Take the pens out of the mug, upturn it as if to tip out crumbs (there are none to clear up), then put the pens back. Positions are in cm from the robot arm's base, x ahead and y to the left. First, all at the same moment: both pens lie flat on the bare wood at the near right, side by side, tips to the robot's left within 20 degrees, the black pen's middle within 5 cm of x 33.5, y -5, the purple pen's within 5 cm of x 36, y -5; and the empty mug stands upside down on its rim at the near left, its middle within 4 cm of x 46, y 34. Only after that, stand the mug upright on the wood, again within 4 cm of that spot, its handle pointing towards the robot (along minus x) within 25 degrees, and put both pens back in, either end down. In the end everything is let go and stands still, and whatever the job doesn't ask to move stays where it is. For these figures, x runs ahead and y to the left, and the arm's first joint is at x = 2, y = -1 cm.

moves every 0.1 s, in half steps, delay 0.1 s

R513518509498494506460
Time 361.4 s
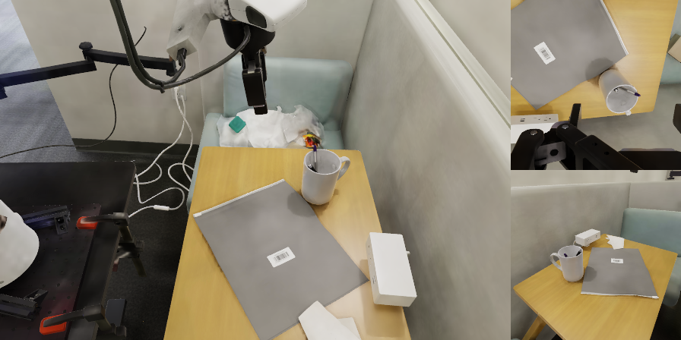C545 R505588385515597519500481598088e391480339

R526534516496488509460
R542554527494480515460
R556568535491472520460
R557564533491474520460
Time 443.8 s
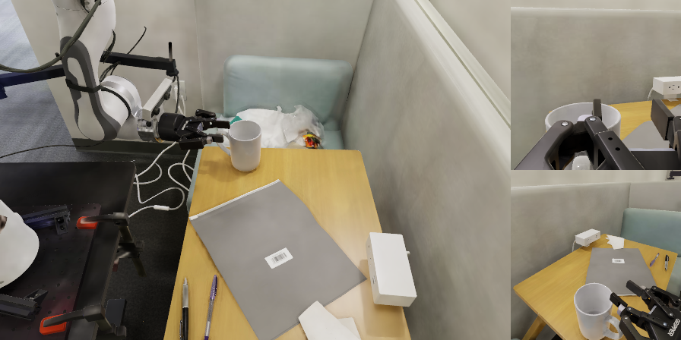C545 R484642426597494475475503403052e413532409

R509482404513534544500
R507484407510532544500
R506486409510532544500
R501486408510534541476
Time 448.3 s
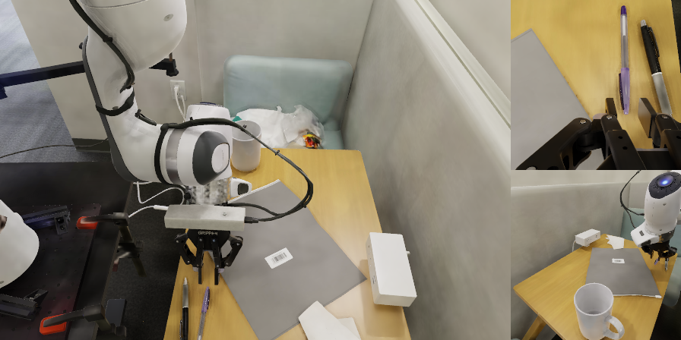C545 R479669339498585447400500504028e443505352

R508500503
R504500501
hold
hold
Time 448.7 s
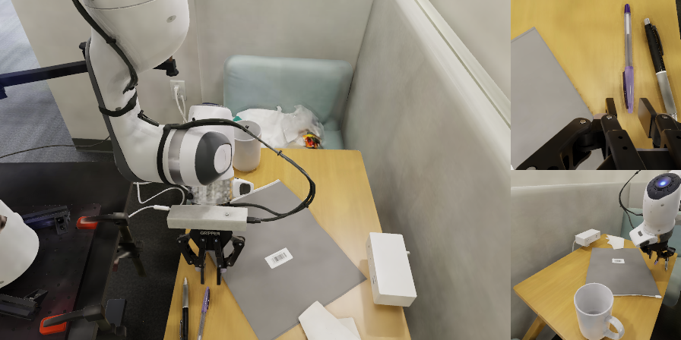C545 R480669339498585447400500504028e444505352

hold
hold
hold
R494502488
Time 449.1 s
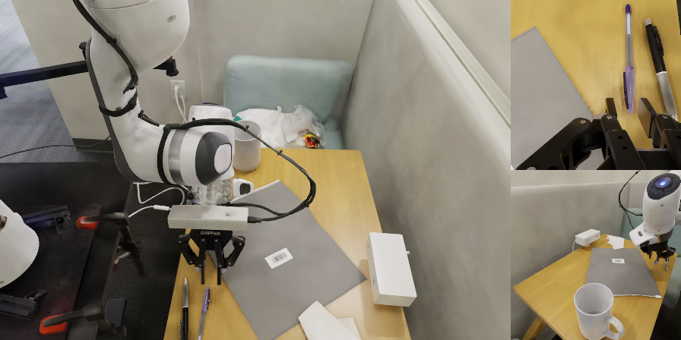C545 R480669339498585447400500503028e444505353

R489504478
R485506472
R486504478
R485504482500500500500
R487502484
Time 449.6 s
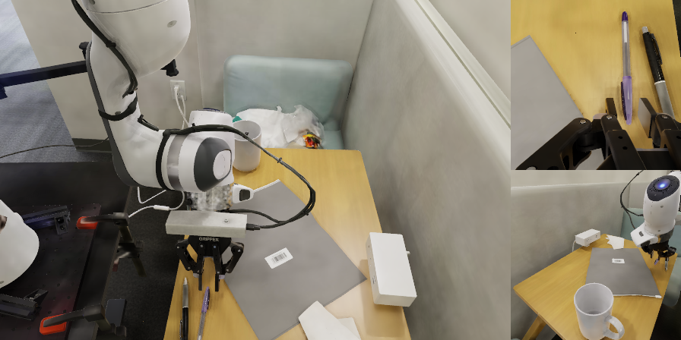C545 R479670336496584447400499505028e445506352

R485502482
R485502480
R485504480
R487502484
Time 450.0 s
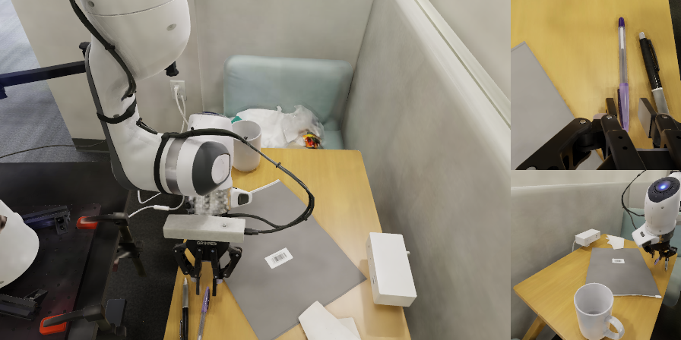C545 R477670334496584446400498506028e445506352

R489502488
R492500494
R493500495
R492500497
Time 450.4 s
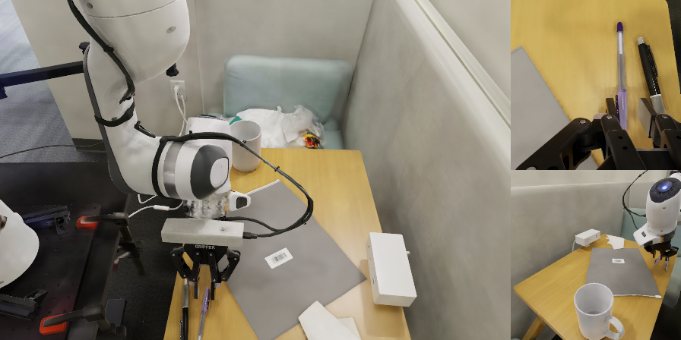C545 R477671332496584446400498505028e445506352

R492500497
R492500497
R495498497
hold
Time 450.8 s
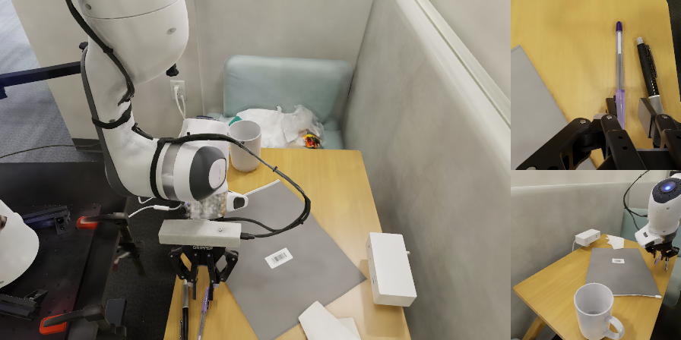C545 R476671332497584446400499504028e445506351

R500496500
R500496503
R502496504
R502496504
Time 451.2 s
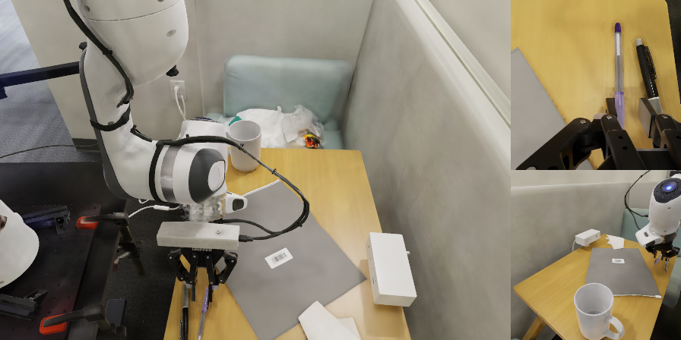C545 R476671331497585447400499505028e445506351

R500496503
R500496503
hold
hold
hold
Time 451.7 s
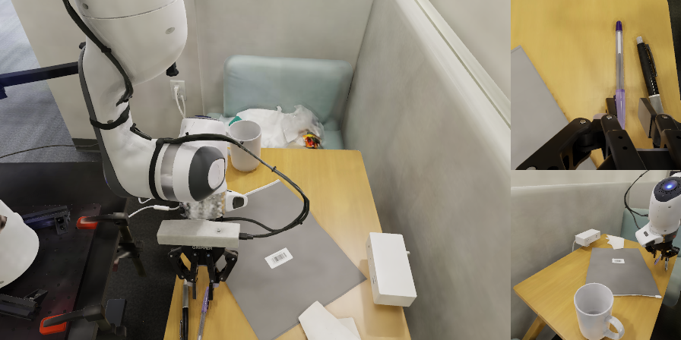C545 R476671332497585447400500505028e445506351

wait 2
R504504498
R506510499
R506518499
R506524499
R506526499
R506530499
R507532500
R510532500
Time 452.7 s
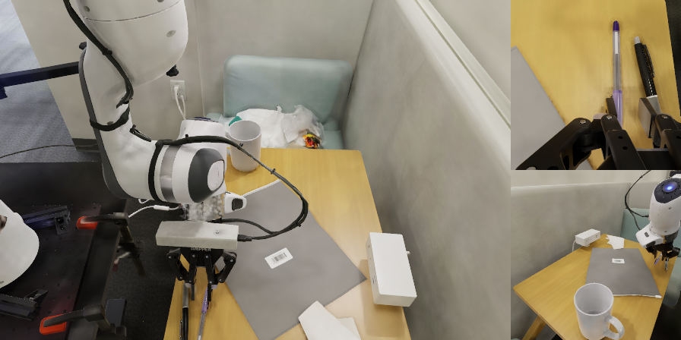C545 R475672332497585447400499505028e445506351

R512532501
R510530502
R510530502
R512528504
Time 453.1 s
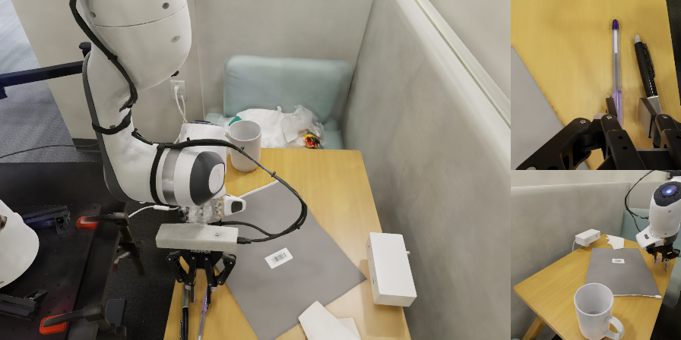C545 R475673331497584446400499505028e446508351

R512526504
R512526504
R512526504
R511524505
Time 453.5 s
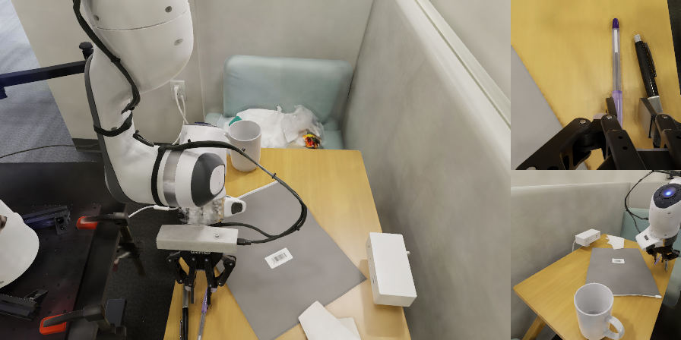C545 R475674331496584446400499505028e447509351

R511522505
R511522505
R513522506
R509520504
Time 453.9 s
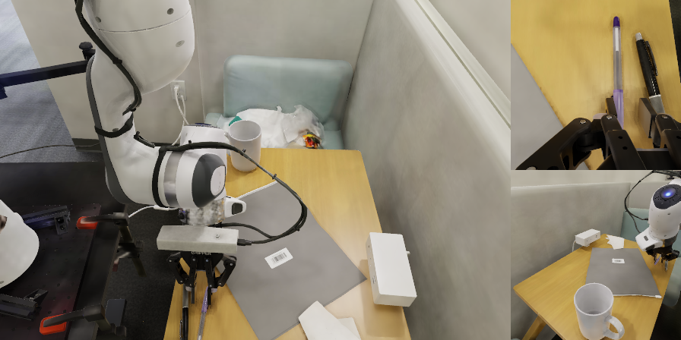C545 R475675332497584446400499505028e448509351

R507514500
R504508501
hold
hold
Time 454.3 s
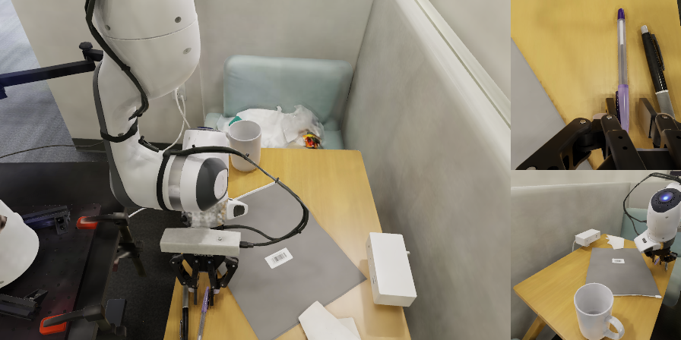C545 R476677332497585447400499505028e449511352

R503500500501500498472
R504502498501500498472
R501502498500500500474
R497502498500500500483
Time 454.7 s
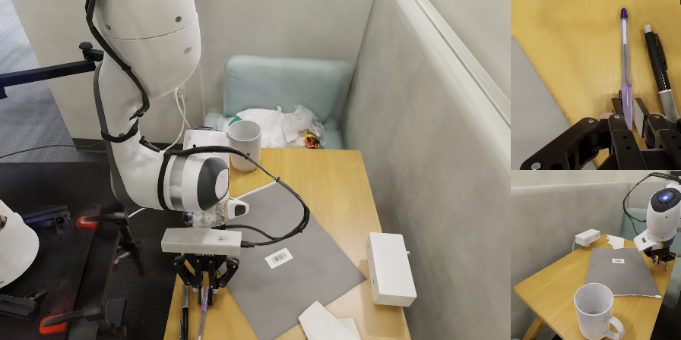C545 R477677332498585447400500505015e449511352

R494496498500500500488
R494496498500500500488
R494496498500502500488
R494496498
R494496498
R494496498
R494496498
R494496498
R496482499
R496470499
R498446510503500502490
R499424519506500502490
R499402546516500502490
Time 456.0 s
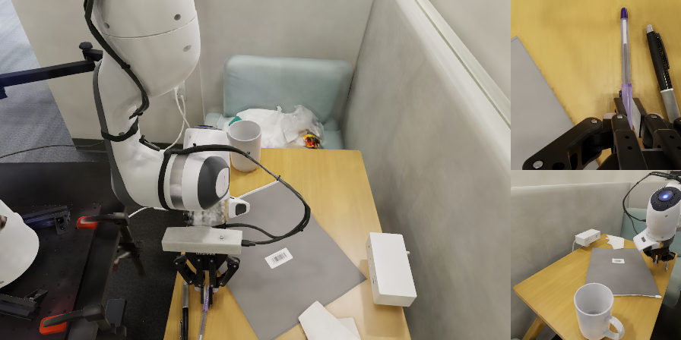C545 R477676333498585447400501505013e449511352

R494388567525498503490
R492380587532496503490
R490378601539494503490
R489380610542494503490
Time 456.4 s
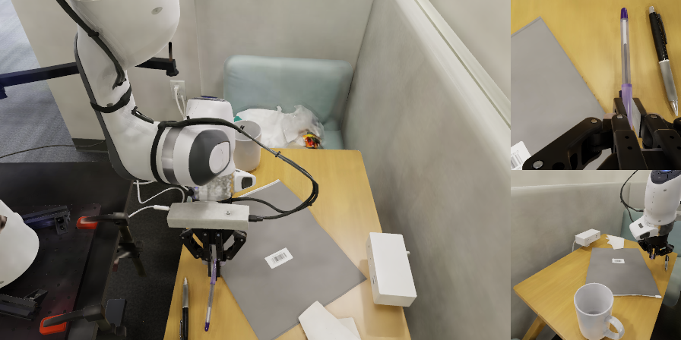C545 R481666342500590456400502505013e441502349

R489382612544494504490
R489384612545492502490
R490386611545492502490
R490388608543490501490
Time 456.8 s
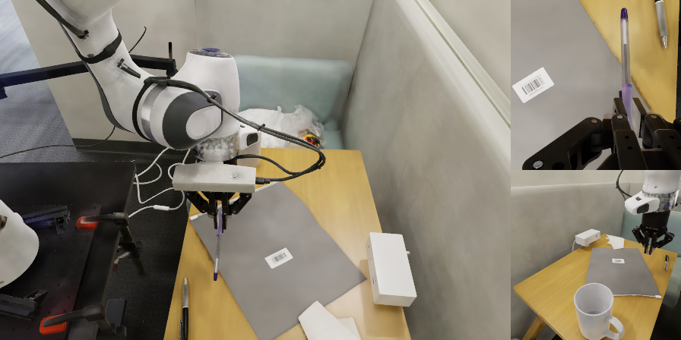C545 R484650364500598480400500504013e428491345

R490390608543490501490
R492392609544490500490
R493396607544490500490
R493398607543488498490
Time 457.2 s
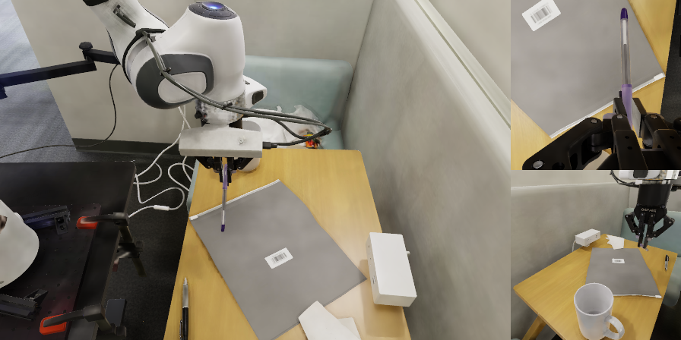C545 R486635384500600504400500502013e417486345

R496400610543488501490
R495414604539488503490
R493428603538488505490
R489442595534488504490
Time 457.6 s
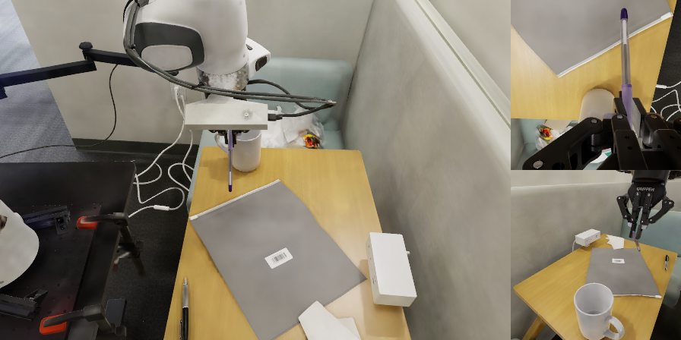C545 R489623400501597524400501500013e409483347

R490458598535488505490
R490468601537488504490
R493476607538488505490
R493486583531488505490
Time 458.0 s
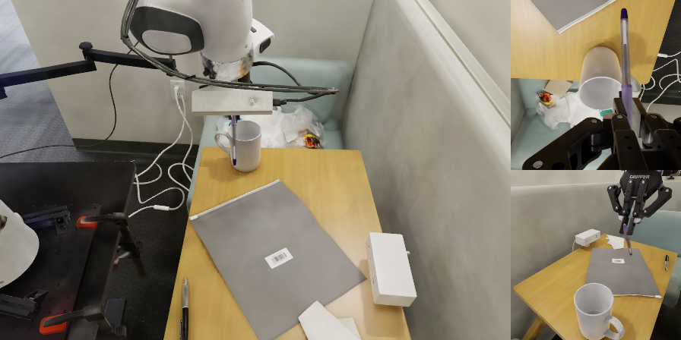C545 R490617413501592539400501498013e409484348

R494492584531488505490
R496496585531490505490
R497496588532490503490
R494494584529490504490
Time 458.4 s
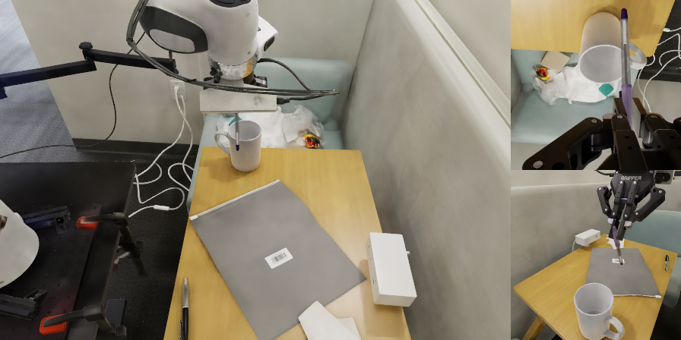C545 R491616423499586550400501497013e414485349

R493494566525490503490
R493492559522490503490
R492490553520492502490
R490488549519492501490
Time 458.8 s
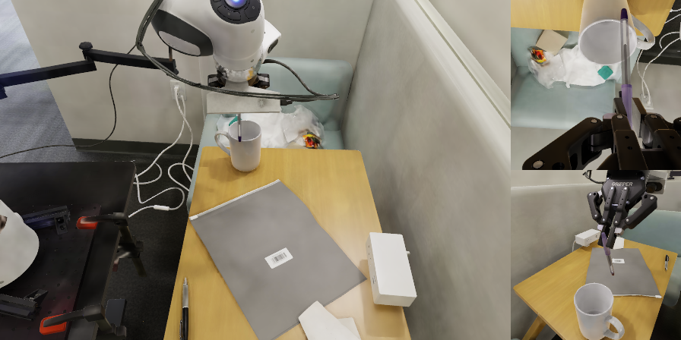C545 R492617430497582557400500495013e419487350

R489488546517492500490
R489488544517492500490
R488488541517492500490
R488488541517492500490
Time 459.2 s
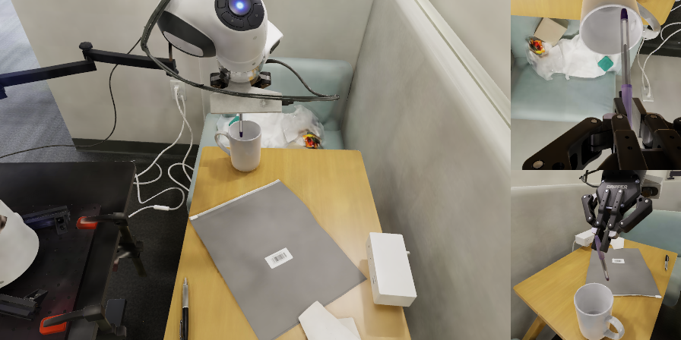C545 R493618434496579561400500495013e422489351

R488488538517492500490
R487486532514494500490
R487486525512494501490
R487484522510494500490
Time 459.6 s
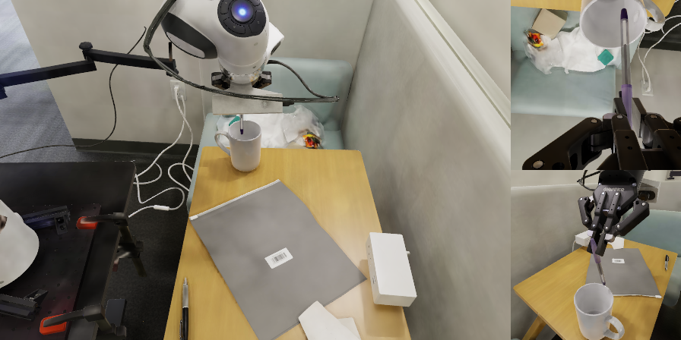C545 R493618437496577563400499494013e423490352

R486484520510494500490
R485484518510494500490
R487486515508494499490
R491490509506496499490
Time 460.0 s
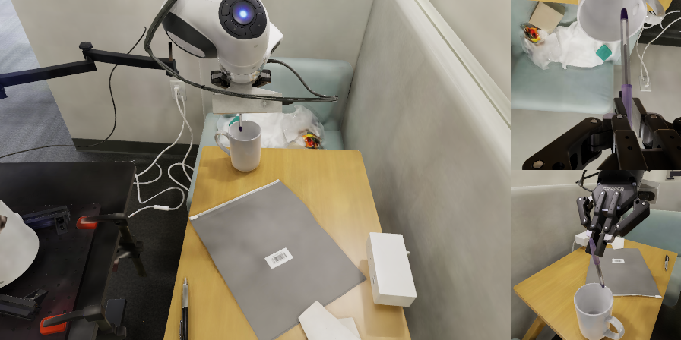C545 R493617438495576565400499493013e424490352

R495492504
R498494499
R500496497
R498496496
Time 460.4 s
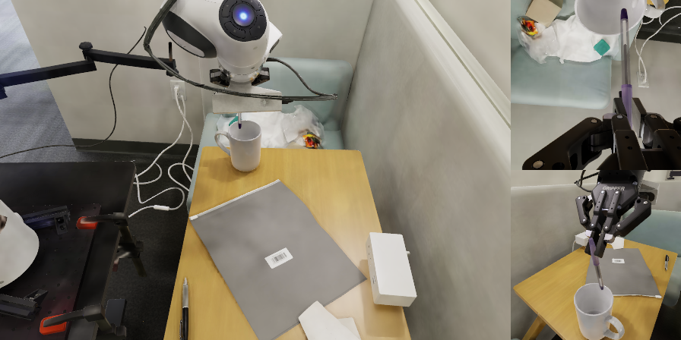C545 R492616440494574567400499491013e423490352

R498496496
R498498496
R498500496
R496502495
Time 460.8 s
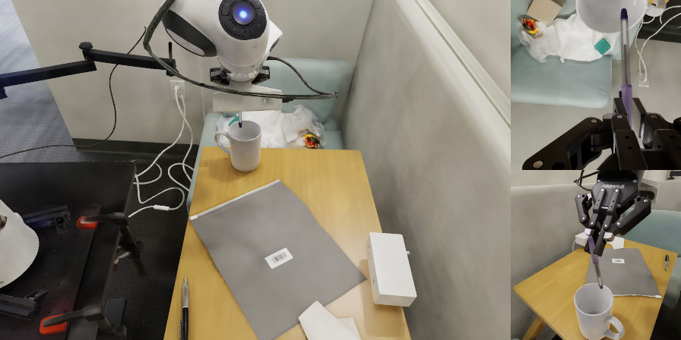C545 R492616440494574567400500491013e423490352

R496502495
R496502495
R496502495
R498502496
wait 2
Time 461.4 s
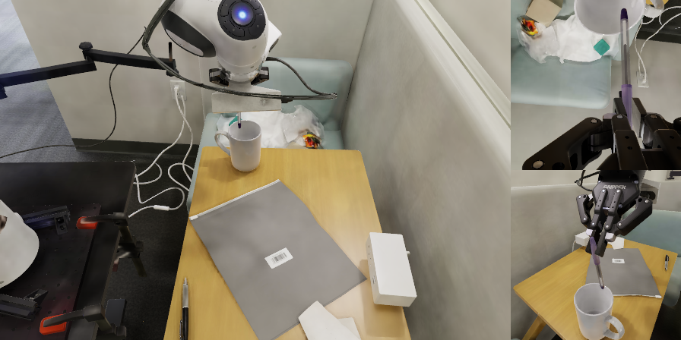C545 R491616440494574567400500491013e423490352

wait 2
R501520498
R501542498
R503570500
R506596502
R510588502
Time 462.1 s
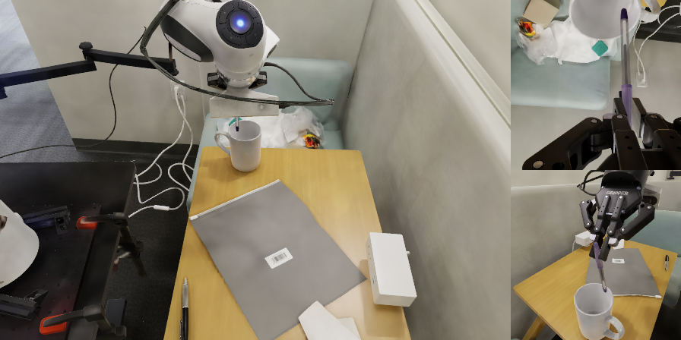C545 R490618439493574567400499492013e424490352

R515596506
R521592512
R524584515
R524580515
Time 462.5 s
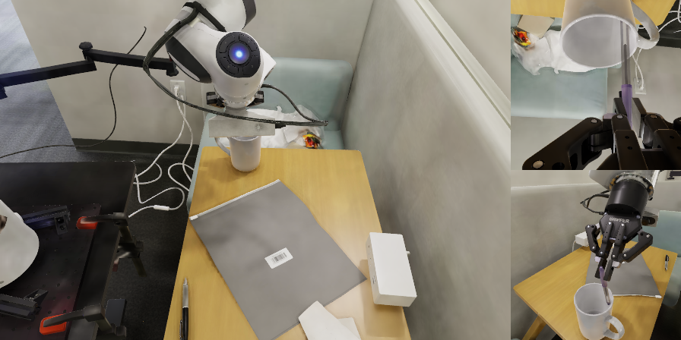C545 R488631438492574567400498491013e432495353

R524572515
R522564513
R522554513
R521548512
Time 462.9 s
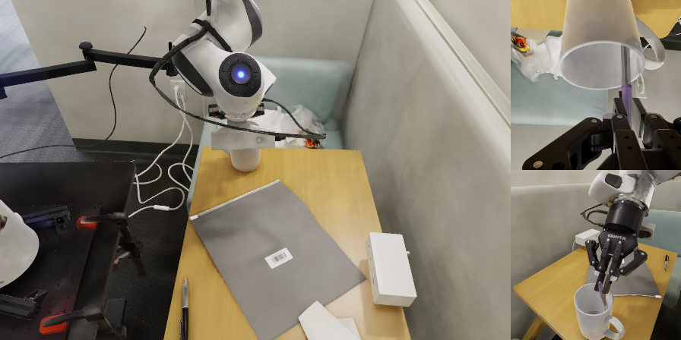C545 R489639438492574567400498491013e438500354

R519542511
R520540509
R519538508
R519538508
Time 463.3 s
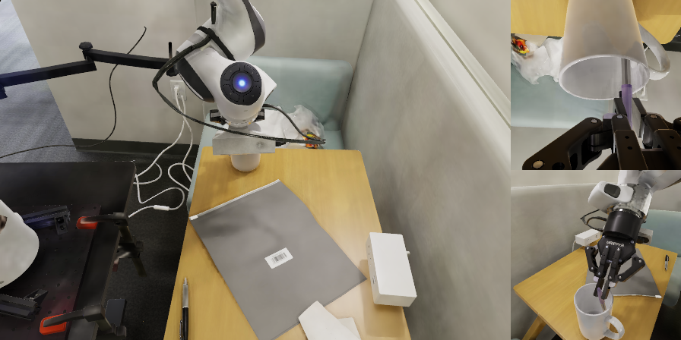C545 R489642438492573567400498491013e440502355

R517540507
R517536507
R517532507
R517526507
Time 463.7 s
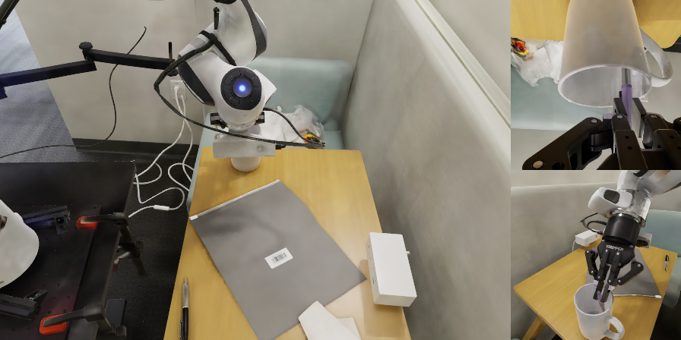C545 R489644439492573567400498491013e442504355

R517524507496500495514
R517522507496502495512
R516522509496502495512
R510520510
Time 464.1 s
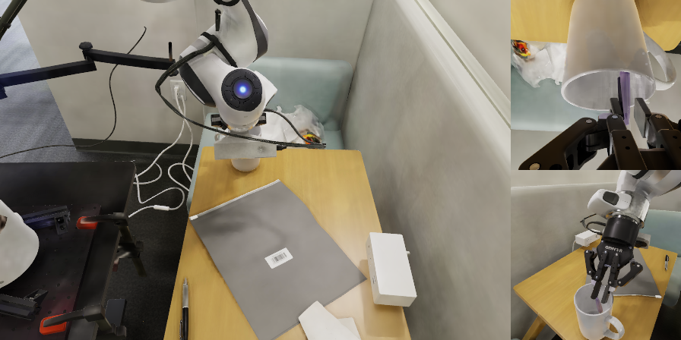C545 R490645438493574567400499492022e443505355

R505514511
R501508508
R501502506
hold
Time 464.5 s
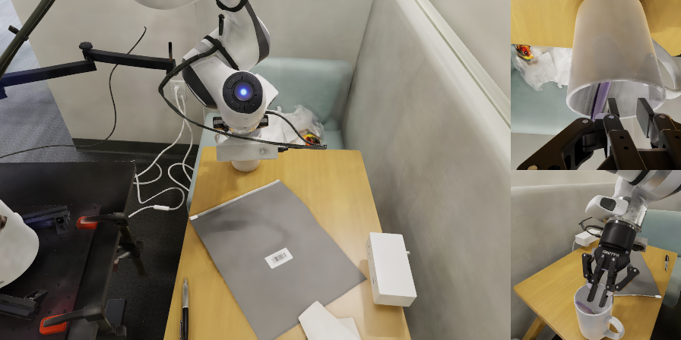C545 R491648439494575566400500492025e445507356

R498494499
R498496499
R498496496
R498496496
R498496496
R498496496
R498496496
R498496496
R498496496
R498496496
R497498498
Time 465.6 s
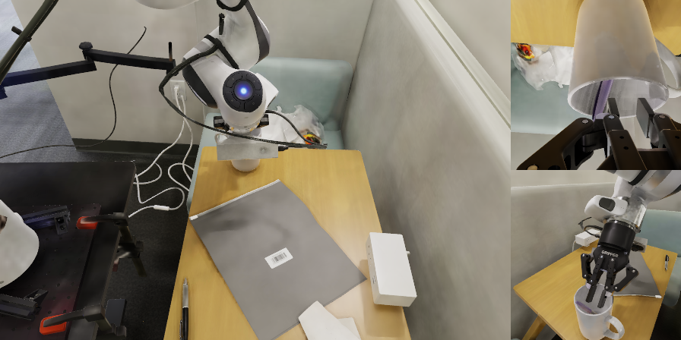C545 R492648440495575566400500492025e445507356

R495498497
R495500497
R497500498
hold
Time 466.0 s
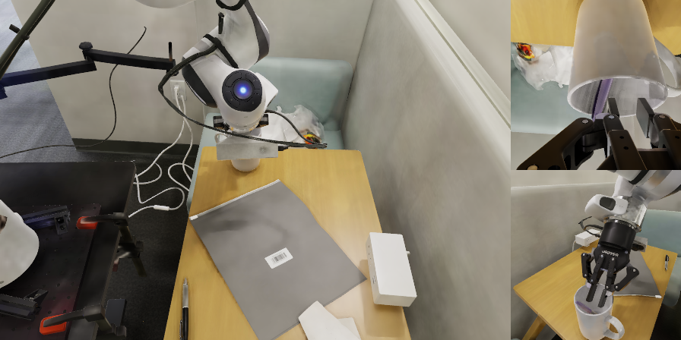C545 R492648440495575566400500492025e444507356

hold
R499486494
R500472490
R503450475
R502430462
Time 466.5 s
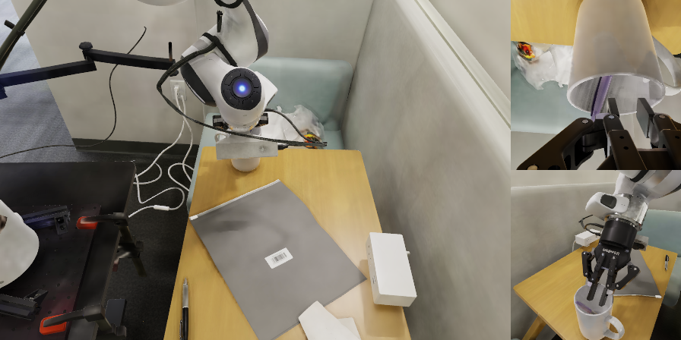C545 R492646439495575566400501492025e443505356

R499422438499500504500
R494422418497498505500
R483438402488496506505
R475454397481496506505
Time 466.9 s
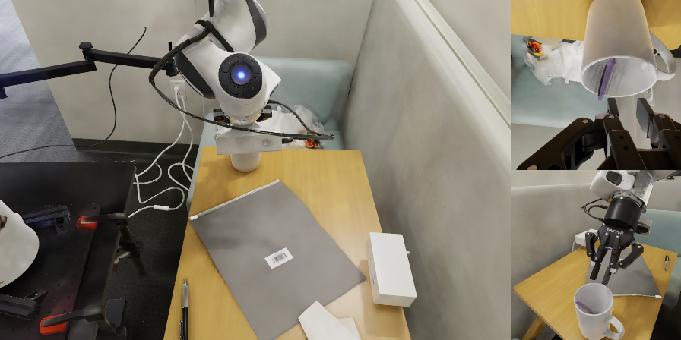C545 R494637431498576565400503493025e436498353

R467468411481496506500
R461482414474498506500
R457492411468498504500
R461500414466498503500
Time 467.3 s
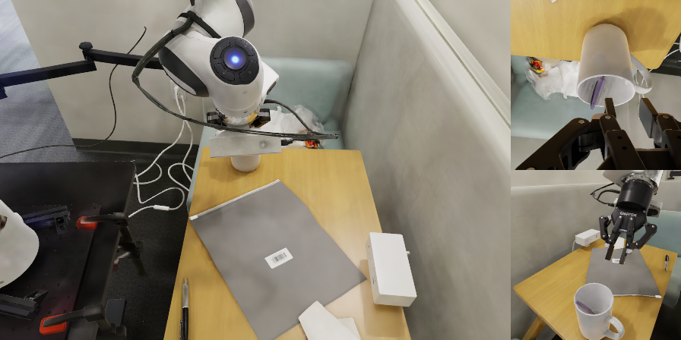C545 R491632417497582557400502491030e426491350

R465508411463498501500
R466516410460498498500
R470518418462500498500
R472526419462500498500
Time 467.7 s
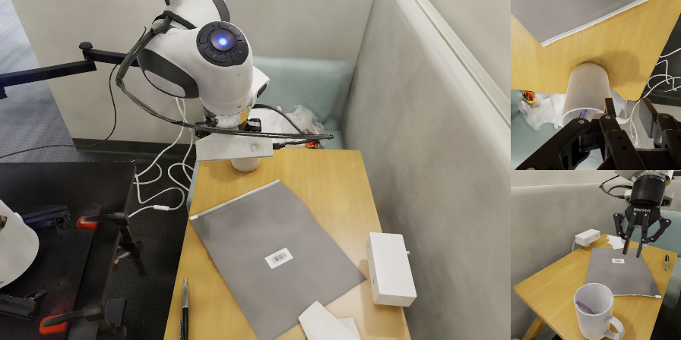C545 R486634404496591542401500489030e420488348

R473532417463500496500
R474536418463500496500
R474540418463500496500
R476542419462500495500
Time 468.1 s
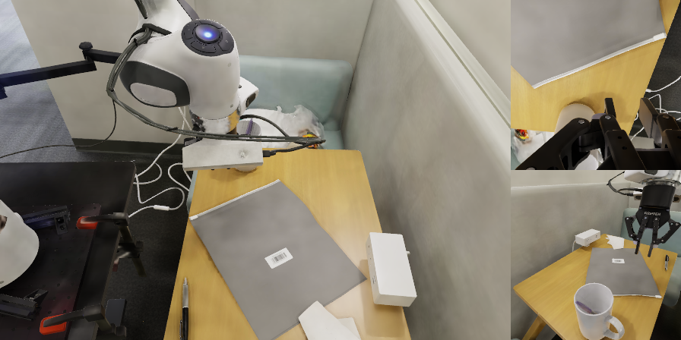C545 R482639391497597525401499488030e418487348

R477544422463500493500
R478546423465500495500
R478548423465502495500
R479552422465502495500
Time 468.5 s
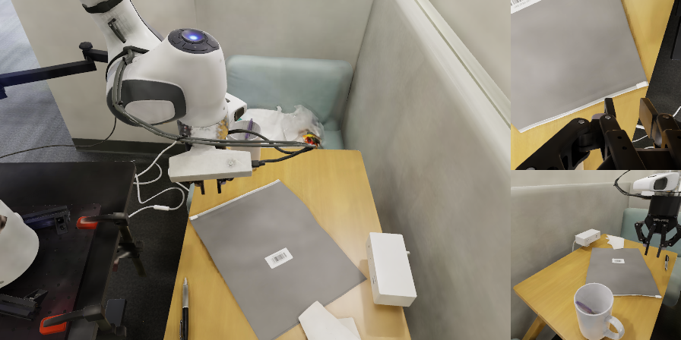C545 R477644378498600506401499487030e418487348

R488542448475502494500
R488546448475500494500
R488548440473500493500
R486554429469500493500
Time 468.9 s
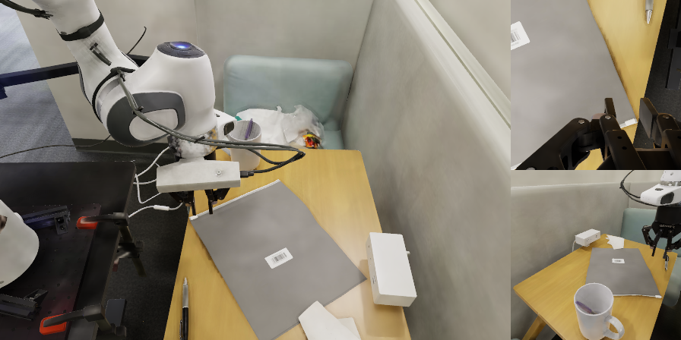C545 R474649368500600491401499488030e420488350

R484558422466500493500
R486560419463500493500
R489560419463498493500
R492560418464498492500
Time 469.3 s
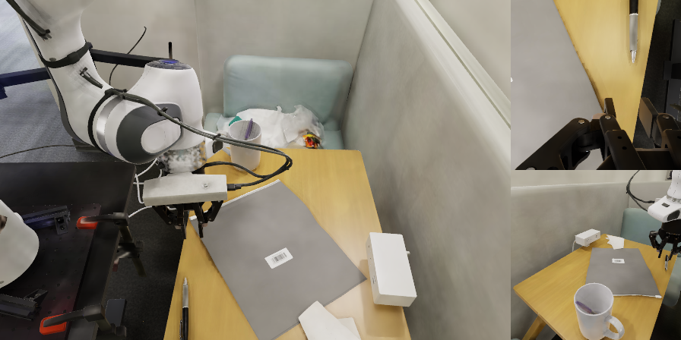C545 R470654358501597477401499488030e423490354

R498556423466498493500
R506550429469496493500
R514544439471496492500
R519536452479496492500
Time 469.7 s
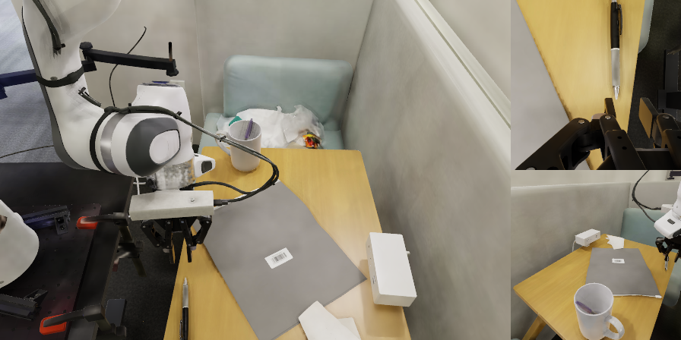C545 R464661346502592461401497488030e426496365

R520530461481496492500
R521526466484496491500
R520522468486496492500e519538543
R521522471487496494500e518536537
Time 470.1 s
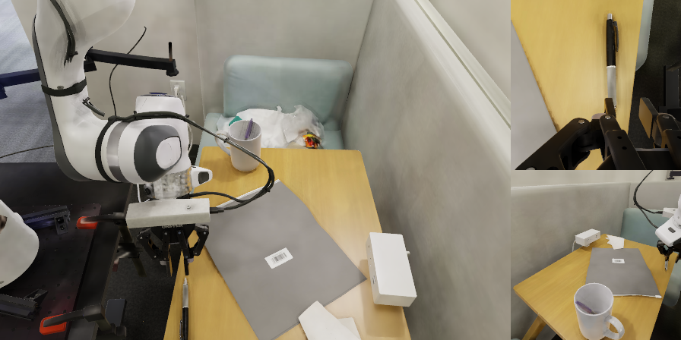C545 R463664341504589454401498488030e428500372

R520520472487496494500
R520520472489496495500
R520518472487496494500
R520516475489496495500
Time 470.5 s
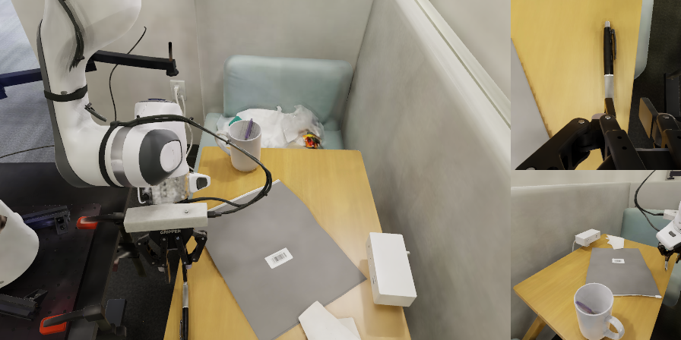C545 R462666338504587451401498488030e429503375

R521514481492496494500
R522512486493496495500
R522510489493496495500
R523508492496496495500
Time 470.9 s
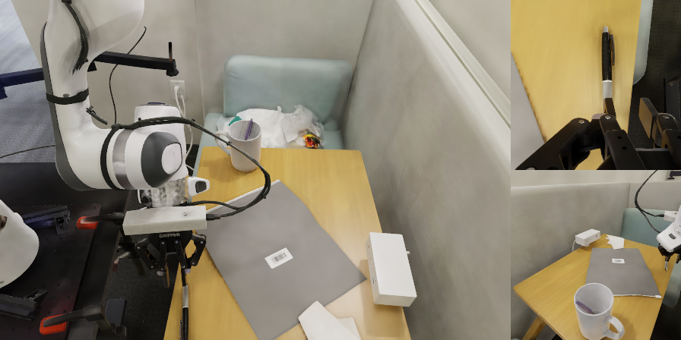C545 R462667337504586449401498488030e429504377

R523508492496496495500
R519508491496496495500
R512506494
R507506497
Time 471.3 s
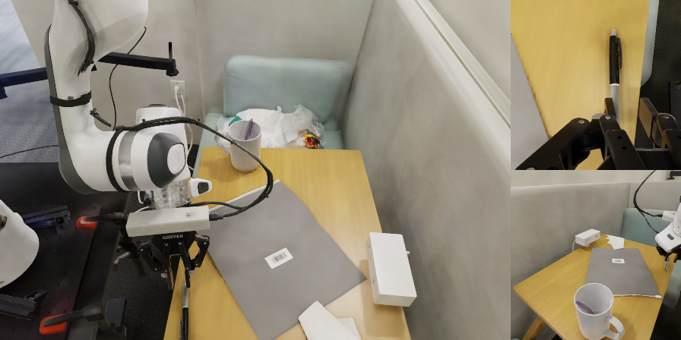C545 R465668336507585448401500487030e430506379

hold
hold
hold
R497496500
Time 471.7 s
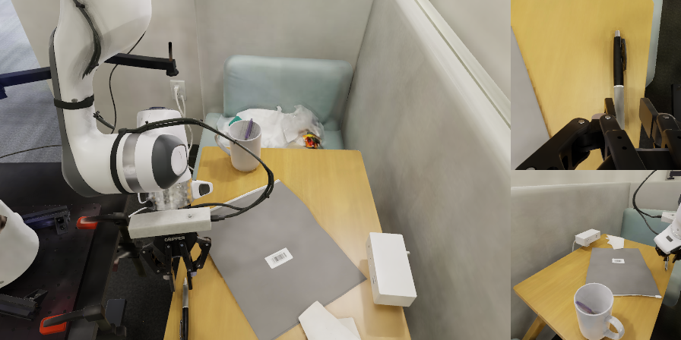C545 R465668336508584447401500486030e430507381

R497496500
R497496500
R496496502
R496496502
R496496502
R496496502
R496496502
R496498502
R494498501
R496498499
hold
